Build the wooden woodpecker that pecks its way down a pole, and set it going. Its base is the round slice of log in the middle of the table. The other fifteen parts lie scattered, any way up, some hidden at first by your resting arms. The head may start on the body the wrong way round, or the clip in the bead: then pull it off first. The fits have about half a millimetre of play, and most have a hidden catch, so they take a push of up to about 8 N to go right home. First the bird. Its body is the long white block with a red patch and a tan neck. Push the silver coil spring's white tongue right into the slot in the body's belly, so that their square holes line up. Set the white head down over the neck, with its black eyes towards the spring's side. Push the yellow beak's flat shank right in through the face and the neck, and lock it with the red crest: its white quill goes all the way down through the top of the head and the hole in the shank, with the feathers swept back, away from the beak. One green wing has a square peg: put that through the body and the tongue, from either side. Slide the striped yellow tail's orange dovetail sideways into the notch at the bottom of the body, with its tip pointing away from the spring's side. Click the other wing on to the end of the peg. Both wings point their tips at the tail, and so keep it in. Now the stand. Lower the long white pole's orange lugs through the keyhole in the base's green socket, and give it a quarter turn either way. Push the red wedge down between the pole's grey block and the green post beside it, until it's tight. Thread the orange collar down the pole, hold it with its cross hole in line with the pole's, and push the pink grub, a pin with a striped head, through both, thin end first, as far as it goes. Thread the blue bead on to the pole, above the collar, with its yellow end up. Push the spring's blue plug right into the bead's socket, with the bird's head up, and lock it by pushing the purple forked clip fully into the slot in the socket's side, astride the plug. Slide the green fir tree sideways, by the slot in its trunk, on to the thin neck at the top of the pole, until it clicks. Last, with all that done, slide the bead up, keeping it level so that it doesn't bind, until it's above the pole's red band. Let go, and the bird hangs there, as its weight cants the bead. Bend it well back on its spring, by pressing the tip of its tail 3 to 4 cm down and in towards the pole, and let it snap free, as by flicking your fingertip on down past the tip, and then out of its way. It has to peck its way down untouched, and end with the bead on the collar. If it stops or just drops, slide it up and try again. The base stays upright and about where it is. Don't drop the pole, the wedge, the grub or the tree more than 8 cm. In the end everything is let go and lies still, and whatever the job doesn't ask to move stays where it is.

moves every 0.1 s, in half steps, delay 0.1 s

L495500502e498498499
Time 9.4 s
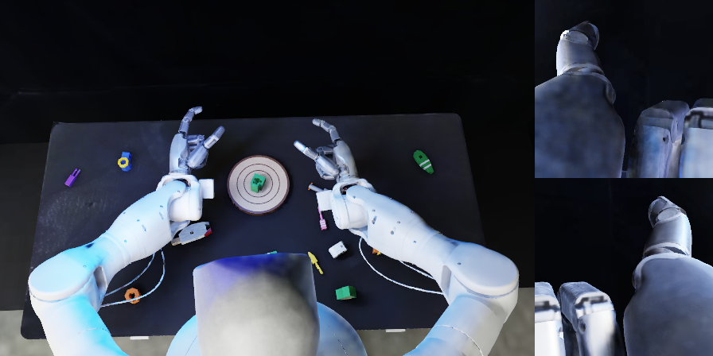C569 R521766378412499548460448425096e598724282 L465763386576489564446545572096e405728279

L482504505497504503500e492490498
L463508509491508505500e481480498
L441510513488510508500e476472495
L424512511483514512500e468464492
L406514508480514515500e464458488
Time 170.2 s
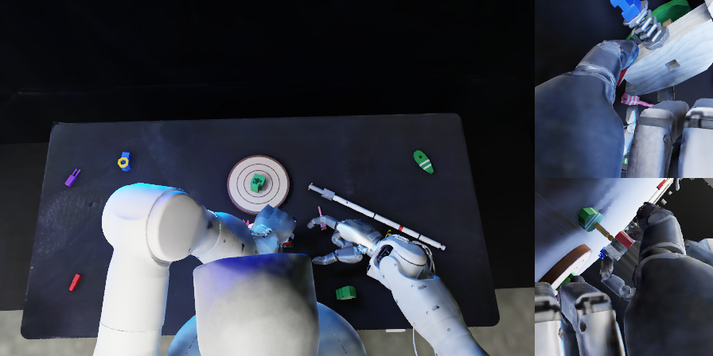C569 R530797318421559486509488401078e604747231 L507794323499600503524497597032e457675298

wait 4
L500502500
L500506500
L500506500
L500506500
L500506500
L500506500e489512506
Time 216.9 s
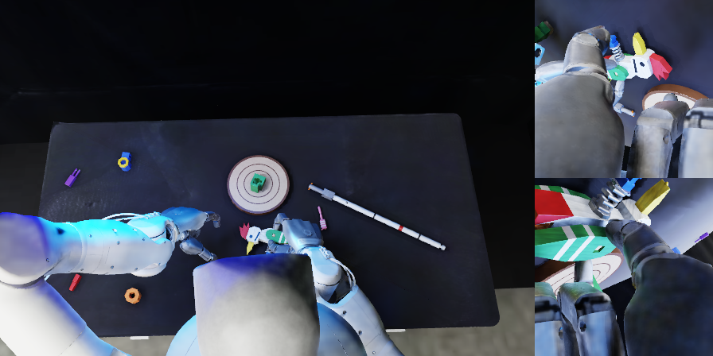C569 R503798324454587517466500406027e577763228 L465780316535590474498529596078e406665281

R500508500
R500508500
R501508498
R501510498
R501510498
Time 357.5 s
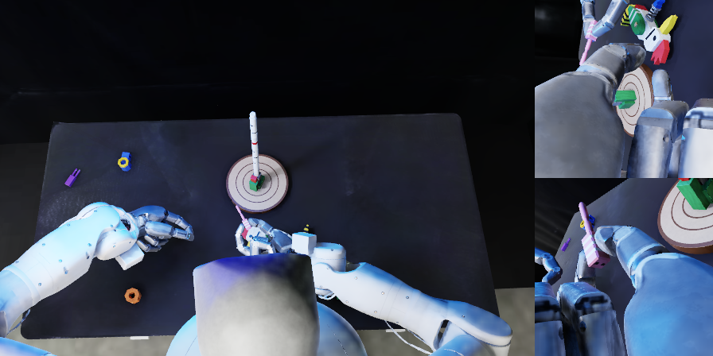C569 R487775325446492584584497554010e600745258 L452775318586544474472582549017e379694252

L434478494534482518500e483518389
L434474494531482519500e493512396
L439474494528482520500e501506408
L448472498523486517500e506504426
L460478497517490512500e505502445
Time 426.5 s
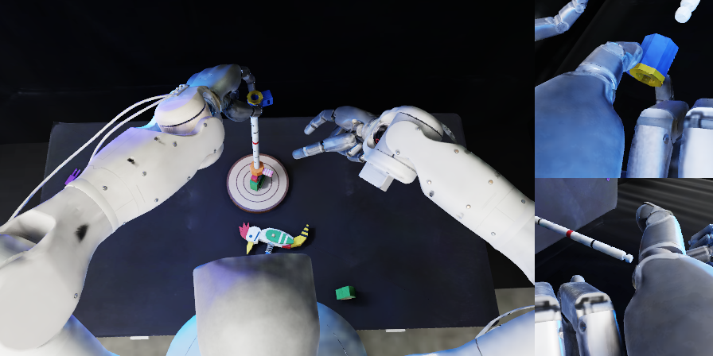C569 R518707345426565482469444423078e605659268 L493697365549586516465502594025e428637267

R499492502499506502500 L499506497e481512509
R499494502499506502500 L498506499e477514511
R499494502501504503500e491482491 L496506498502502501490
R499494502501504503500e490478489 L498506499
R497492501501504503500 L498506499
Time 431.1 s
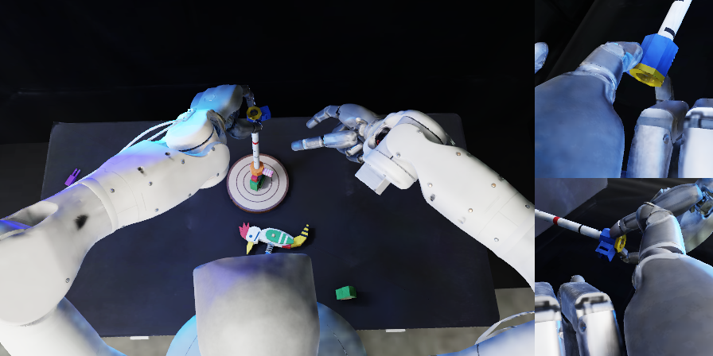C569 R518702346421561491463442427078e603653264 L492712364545587521463497593025e424643274

L498528499e522496506
L498522499500496500490e522492501
L501520498
L500526500500496500490
L500528500500494500490
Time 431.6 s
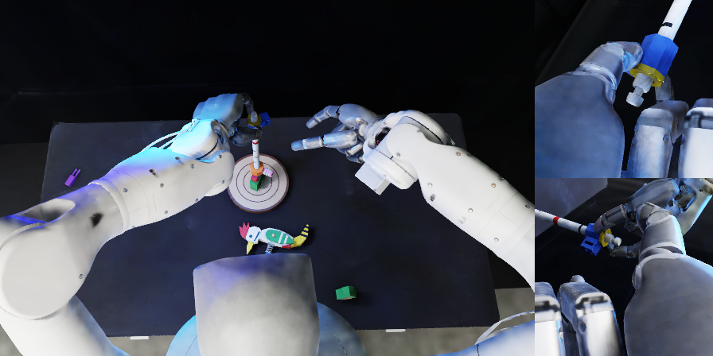C569 R518702346421561491463442427078e603653264 L492719364544587523459497591025e427643276

L500528500499494502490
L500522500e522496504
L498522499498496499490e523496502
L501524498500496500490
L501528498500496500490
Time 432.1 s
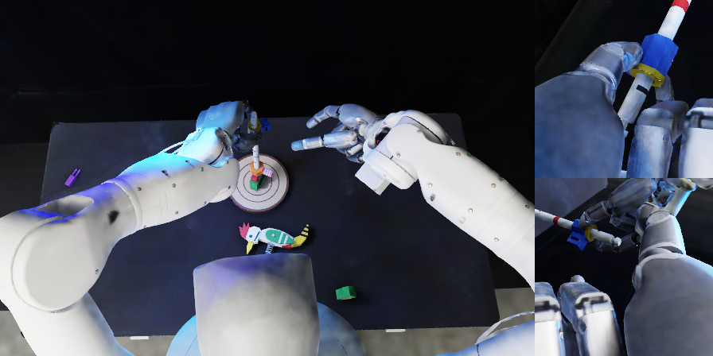C569 R518702346421561491463442427078e603653264 L492726364543587524455497589025e432644278

L498528499500494500490
L498522499
L500522500500496500490e520500505
L500526500500494500490e525502507
L501526498
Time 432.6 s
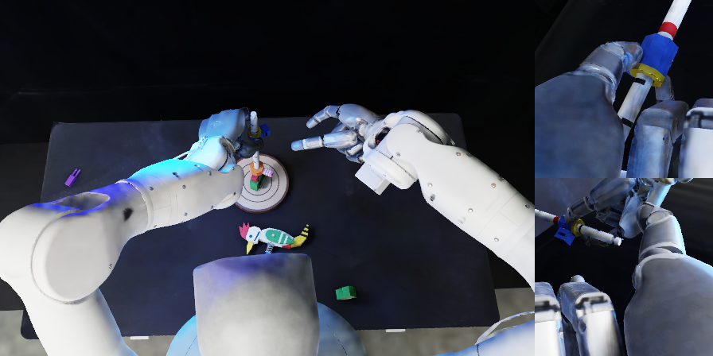C569 R518702346421561491463442427078e603653264 L492733364542587526452497587025e435646281

L498528499498496499490
L500522500
L500522500500496500490
L498526499500494500490
L498528499e520508509
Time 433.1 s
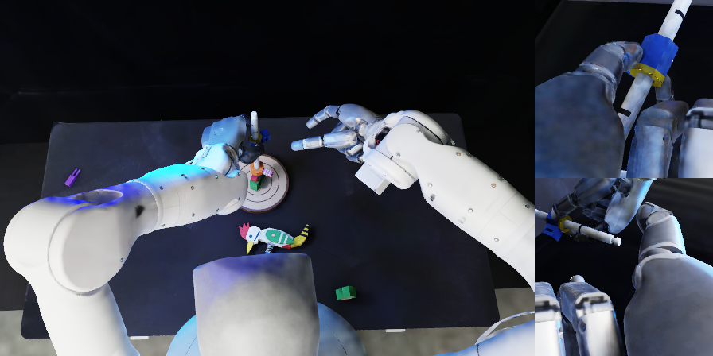C569 R518702346421561491463442427078e603653264 L492739364541587528449497586025e438648284

L498528499500494500490e522508510
L501520498
L500522500500496500490
L500526500500496500490
L498528499499494502490
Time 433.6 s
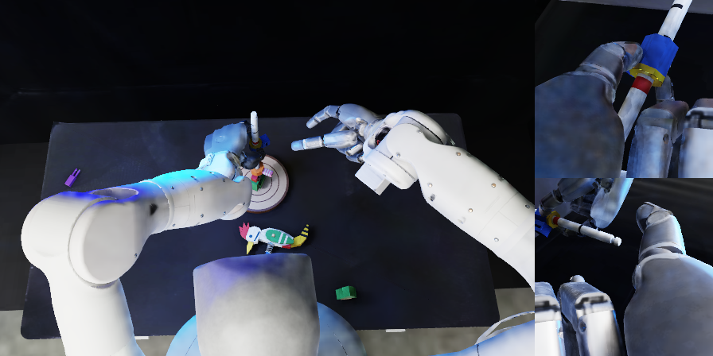C569 R518702346421561491463442427078e603653264 L492746364540587529445497584025e441651286

L498528499500494500490
L498522499
L500520500498496499490
L500522500
L499522497500496500490
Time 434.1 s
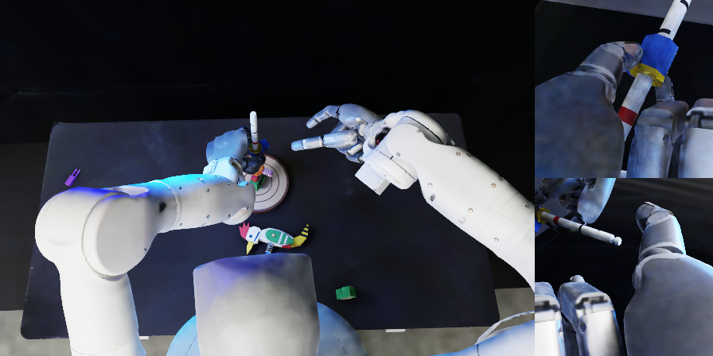C569 R518702346421561491463442427078e603653264 L492752364539587531442497581025e443655289

L500520500
L500518500499496502490
L498516499
L498514499
L500512500500498500490
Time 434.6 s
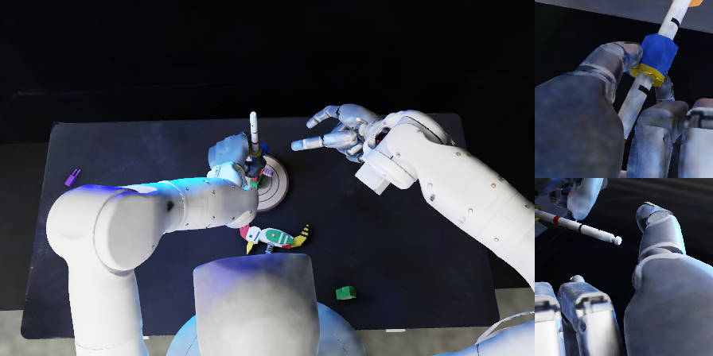C569 R518702346421561491463442427078e603653264 L492757364537587532440496580025e445658292

L500512500
L498512499498496499490
L498510499
L500508500
L500508500
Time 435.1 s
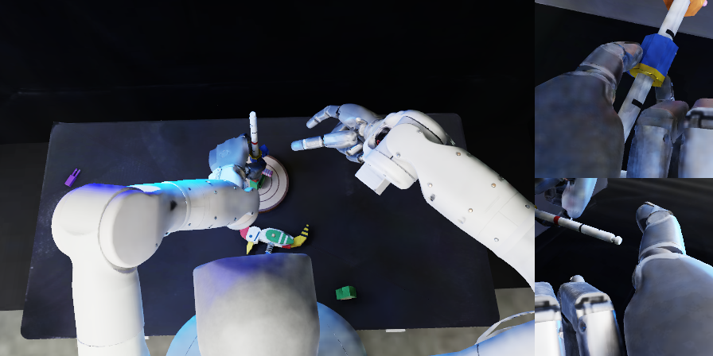C569 R518702346421561491463442427078e603653264 L492760364537587532439497579025e446660293

L498508499500498500490
L500508500
L500508500
L498508499
L498508499500496500490
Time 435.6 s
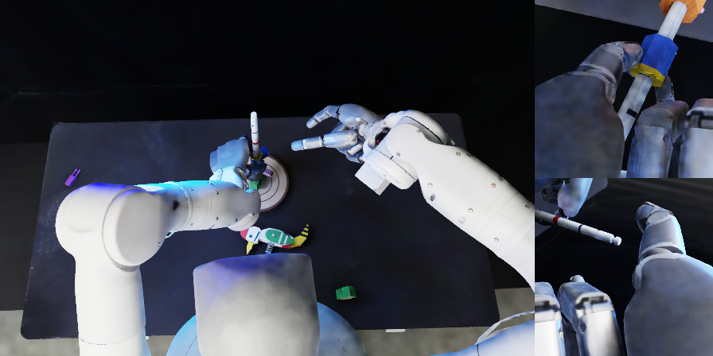C569 R518702346421561491463442427078e603653264 L492762364537587532438497579025e446662294

L500508500
L500506500
L498506499
L498508499
L500506500
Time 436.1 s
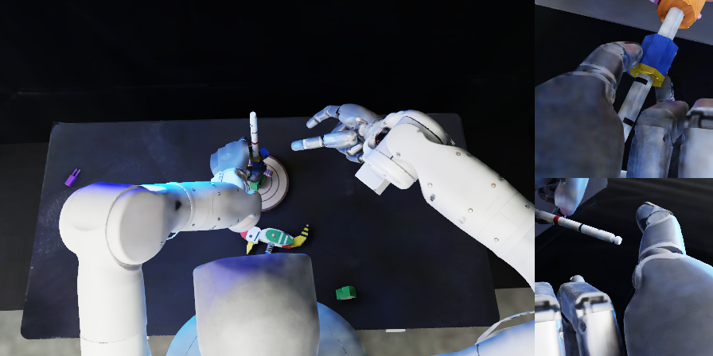C569 R518702346421561491463442427078e603653264 L492763364536587533437497578025e447663294

hold
hold
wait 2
R498502499e502502501
R489502499504494502500e501506507
R479502497505486503500e502514514
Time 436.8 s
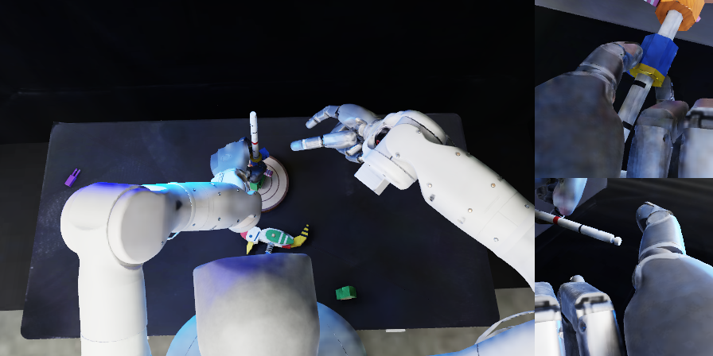C569 R517702346421561491464442427078e603654264 L492764364536587533437497578025e447663294

R468504494510480502500e503520523
R459504492512476503500e503526528
R456504491513472506500e503534532
R453504487516468508500e505542533
R452504485518466508500e504548535
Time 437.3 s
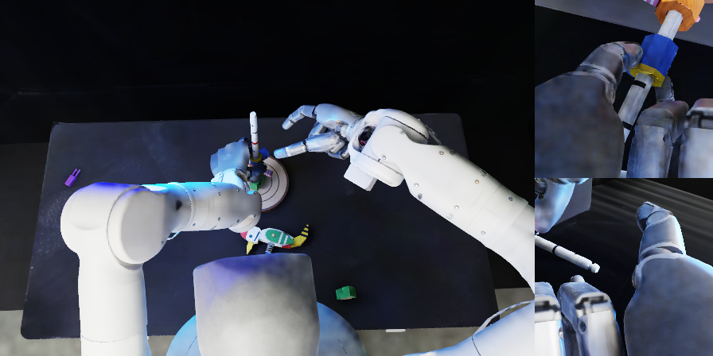C569 R507703344422560480484451415078e604661271 L492764364536587533437497578025e447663294

R457502484519466511500e504554535
R463502485520466514500e506562531
R470502484520466514500e506568529
R481504485520468514500e507572523
R493506490520472514500e508574517
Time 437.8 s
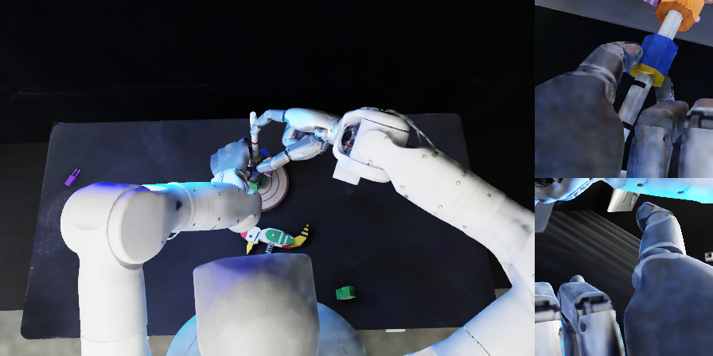C569 R497703339425557466518469407078e605677279 L492764364536587533437497577025e447663294

R506510496520476514500e509576509
R518518499519480511500e510578502
R530526503518484508500e510578493
R541532506517488506500e510576487
R550542510514490502500e511572481
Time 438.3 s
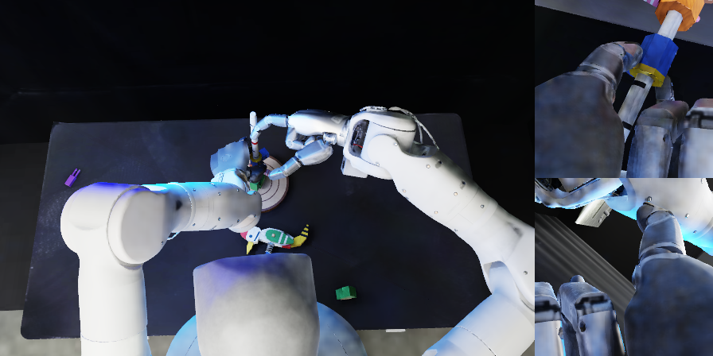C569 R501708339427557463539490408078e608697280 L492764364536587533437497577025e447663294

R559550511511494501500e509568476
R566556510510498498500e512562470
R573562509507500494500e511556466
R574564506502502490500e510550465
R573566503501504489500e510542465
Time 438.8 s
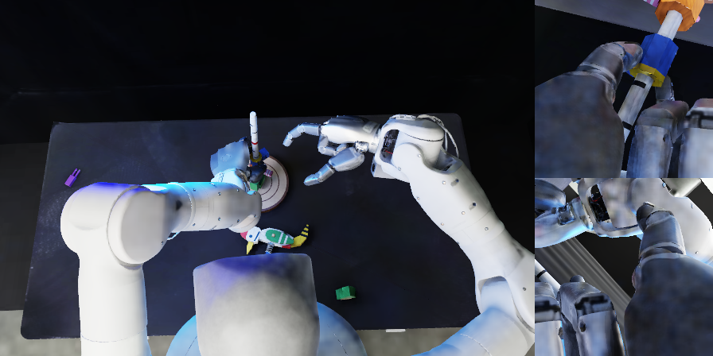C569 R519722342430563466542498409078e610714273 L492764364536587533437497577025e447663294

R572564500498504490500e510536465
R570560497496504489500e507530466
R564552494496504489500e508524468
R554544492496504489500e506518472
R544536491497504492500e506514477
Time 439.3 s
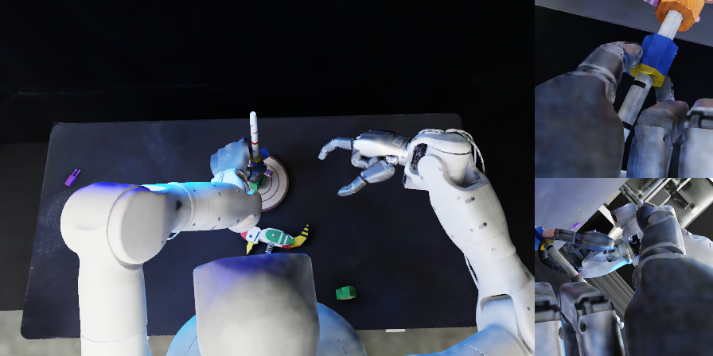C569 R537738342435569467538492408078e612723265 L492764364536587533437497577025e447663294

R531526494498504495500e504510482
R519516498e502506492
R508506497e501502498
hold
hold
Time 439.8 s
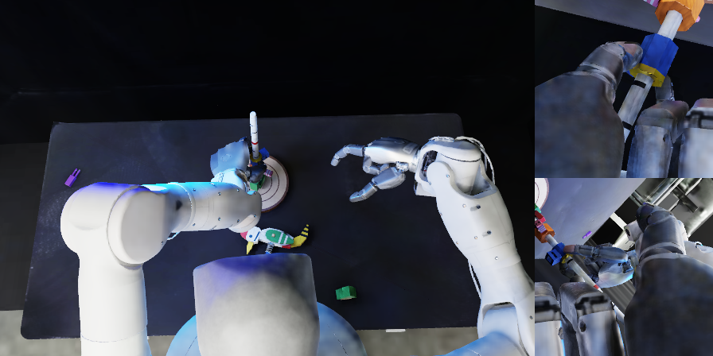C569 R543743341437571468535489407078e613726261 L492764364536587533437497577025e447663294

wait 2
R494512499499500497500e497506501
R478544496499502493500e489520499
R457584489500504485500e479540493
R439612481502508481500e470558484
R425626472507512481500e462570472
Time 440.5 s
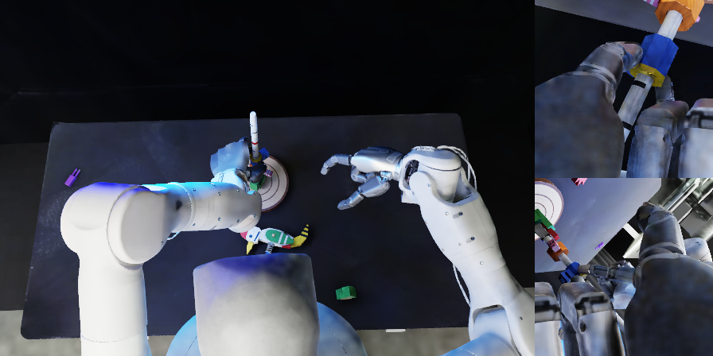C569 R537756339442576470532487406078e610732259 L492764364536587533437497577025e447663294

R417624464508516482500e455578459
R416610457511522485500e446580445
R422588453514528489500e443576428
R433564454512534492500e439568417
R449540459511540496500e437556412
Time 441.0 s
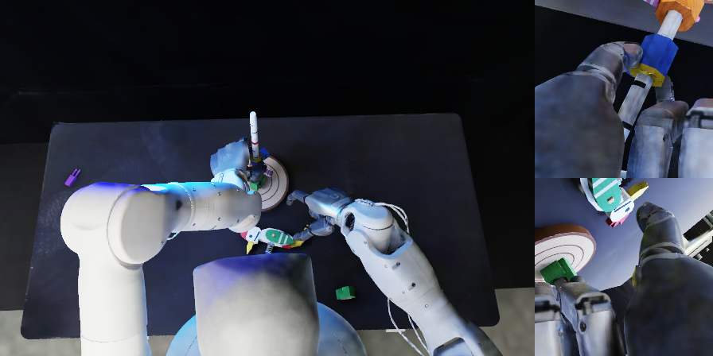C569 R516785328451586489510494401078e597751245 L492764364536587533437497577025e447663294

R468520463510542498500e441542409
R487506470507542499500e447528414
R502498477504540500500e455516426
R508496482504530502500e465508442
R508496488502518501500e480502467
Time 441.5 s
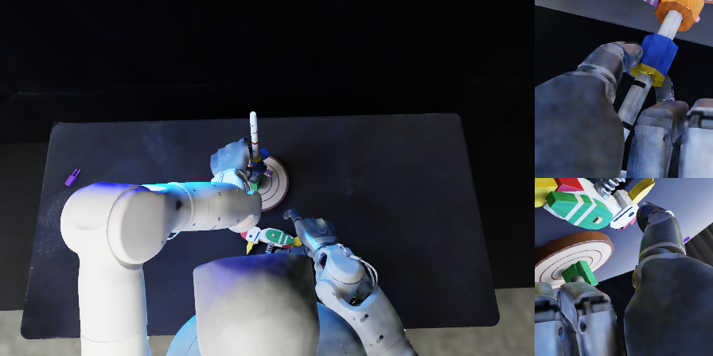C569 R511788320453587514473501404078e583760224 L492764364536587533437497577025e447663294

R503498497500508500500e492500490
hold
hold
hold
hold
R500504500500500500486
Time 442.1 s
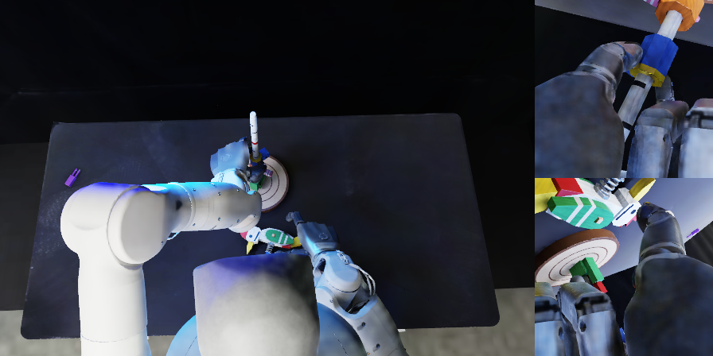C569 R511788319454587517468502405078e581761220 L492764364536587533437497577025e447663294

R500508500500500500486
R500508500
R500508500
R498508499
R499508497
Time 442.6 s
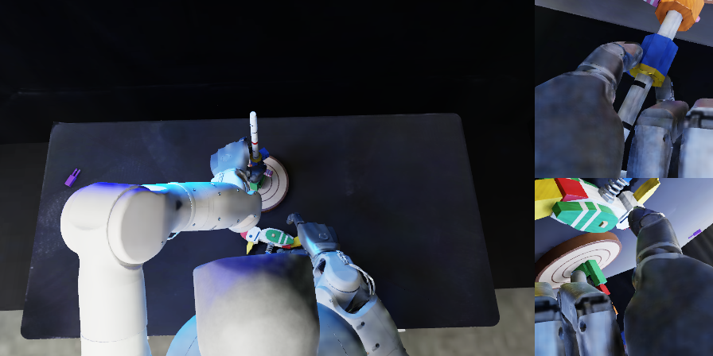C569 R512790320454587517467502406065e581760220 L492764364536587533437497577025e447663294

R499506497
R498506499
R500508500
R500508500
R498506499
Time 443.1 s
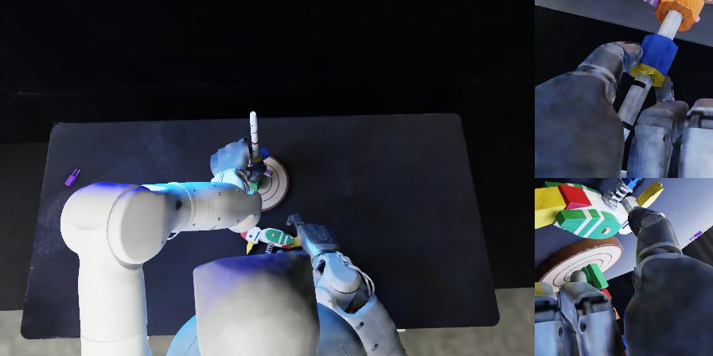C569 R512792320454587517467502405065e581760220 L492764364536587533437497577024e447663294

R498506499
R500506500
hold
hold
hold
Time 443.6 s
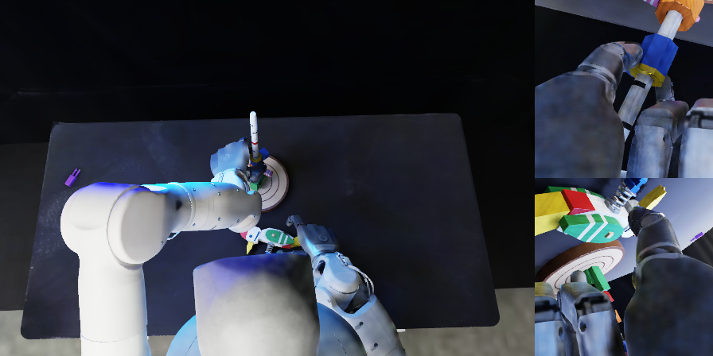C569 R512793320454587517467502405065e581760220 L492764364536587533437497577024e447663294

hold
R497510501500500500484
R496516505500498500484
R497516507
R497514505
R498508504
R498508504499500502500
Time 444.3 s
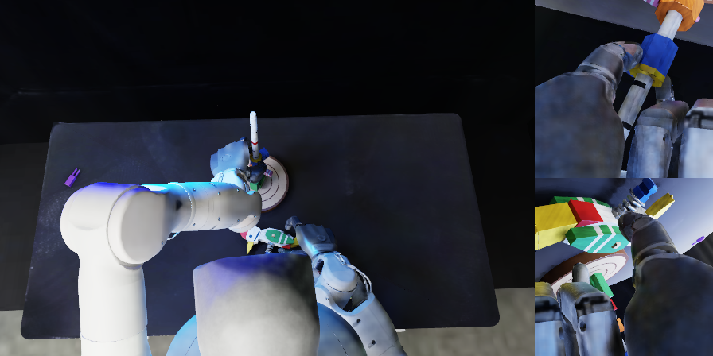C569 R511797321454587517468501405049e580761221 L492764364536587533437497577024e447663294

R497510505
R497510505e509498513
R497510503e512498512
R501510503500498500500
R498508504
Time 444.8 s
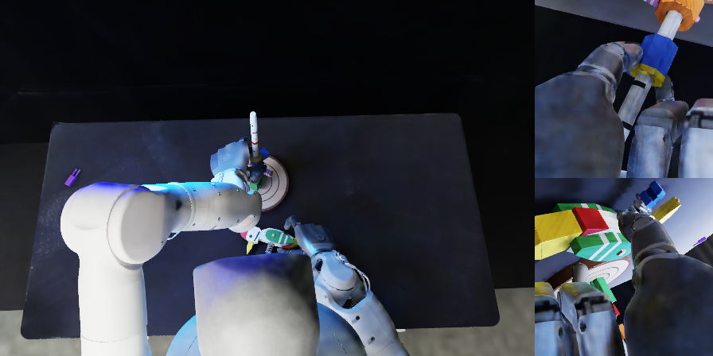C569 R511800321453587516469501405049e581761223 L492764364536587533437497577024e447663294

R498506504
R499504502
R497504501
R497504501
R497506501
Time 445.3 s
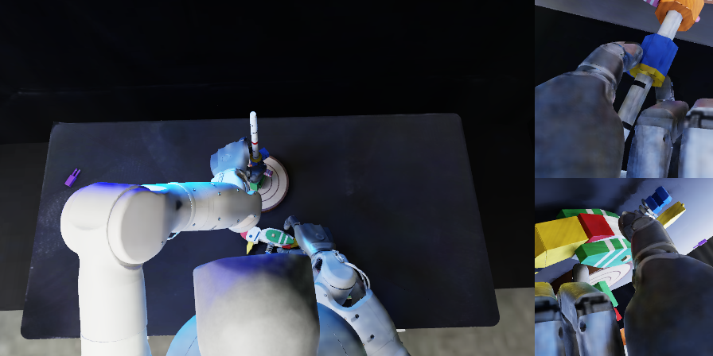C569 R510801322453587516469501405049e581761224 L492764364536587533437497577024e447663294

R497506501
R497506501
R497506501e508498510
R497504501e510498511
R499506502
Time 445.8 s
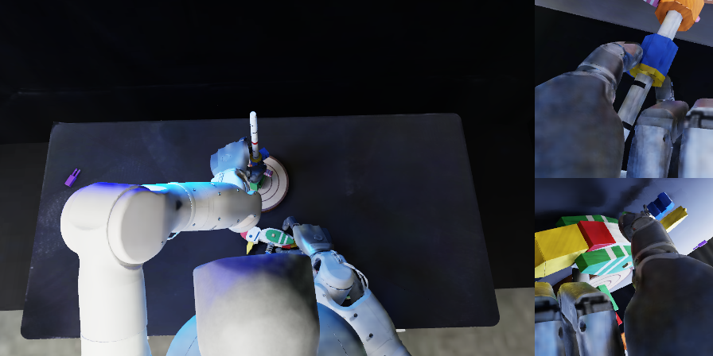C569 R510803322453587516469501405049e582761225 L492764364536587533437497577024e447663294

R499506502
R499504502
hold
hold
hold
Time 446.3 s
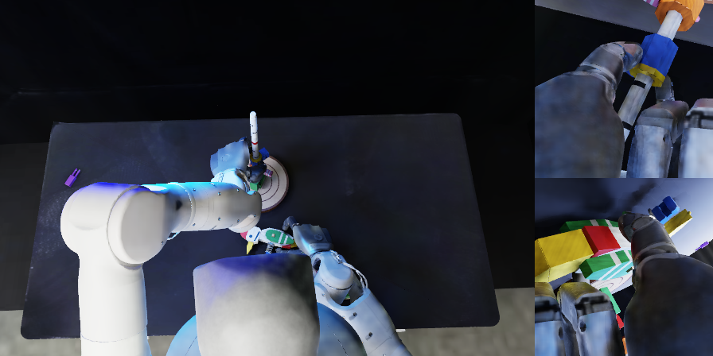C569 R510804322453587516469501405049e582761225 L492764364536587533437497577024e447663294

hold
R498500499499500502460
R500500500499500502460
R500500500500500500469
R500500500500500500469
R500500500500500500469
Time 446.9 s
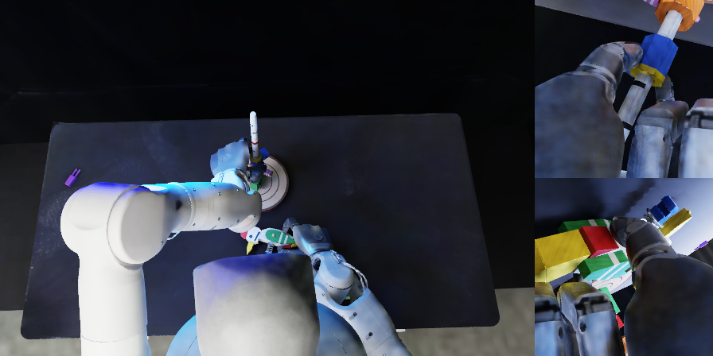C569 R509804322453587516469501405034e582761225 L492764364536587533437497577024e447663294

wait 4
R500488500
R500476500
R502474501
R501474498
R501474498
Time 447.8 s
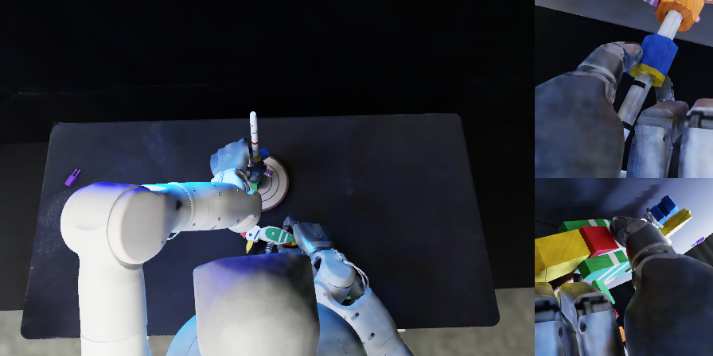C569 R509799322452587516469501405034e582761225 L492764364536587533437497577024e447663294

R500486500
hold
hold
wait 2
R502488501500496500490
R504476502500492500490
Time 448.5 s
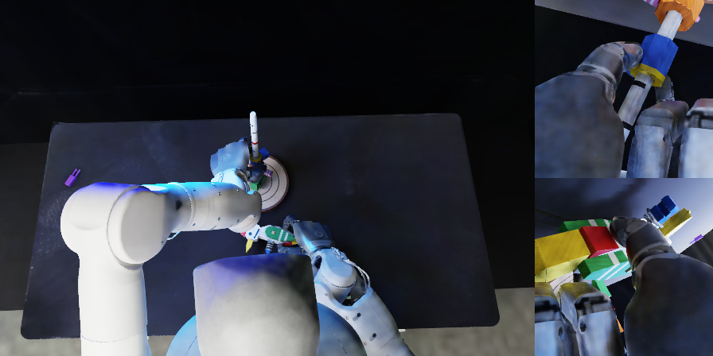C569 R509796322453587515470500405034e583760226 L492764364536587533437497577024e447663294

R505472504500490500490
R505472504500488500490
R504480502500492500490
R511488505500488500490e506498505
R517488510500482500490e516492514
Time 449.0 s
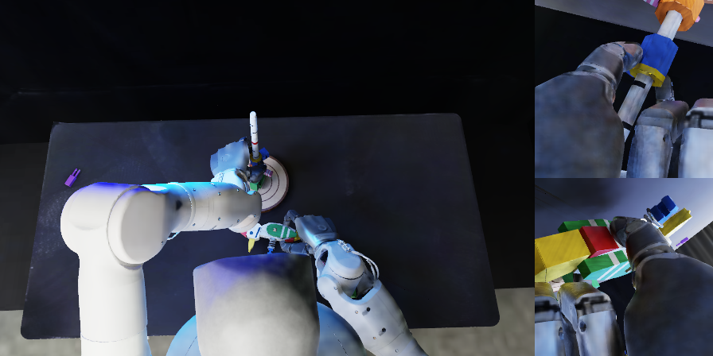C569 R511790323451587511479500402034e586759228 L492764364536587533437497577024e447663294

R520488514502480501490
R515492511502486501490
R517496510500488500490
R523498513500484500490
R526498516500484500490
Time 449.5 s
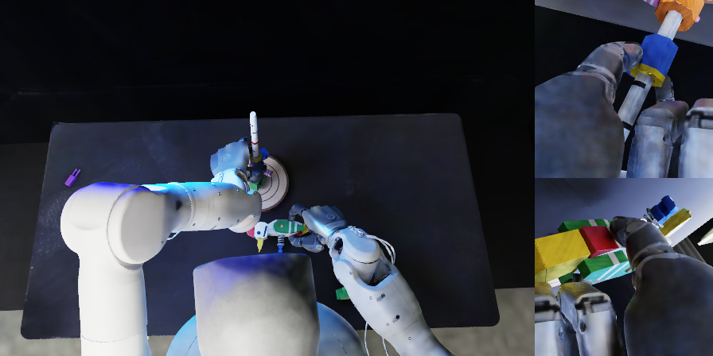C569 R516788326450586503494500400034e591757233 L492764364536587533437497577024e447663294

R524498515500486500490
R517498510500488500490
R517502510500488500490
R520504514500486500490
R524504515500486500490
